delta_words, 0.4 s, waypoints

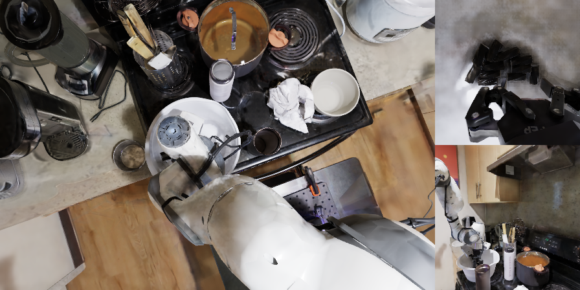R -105 875 31, -6 99 -10, -92 -9 -37, 73. Camera 916, 0 100 7, 100 0 0

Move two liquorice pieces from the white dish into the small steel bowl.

R down 7 away 2 ccw 1 close 1
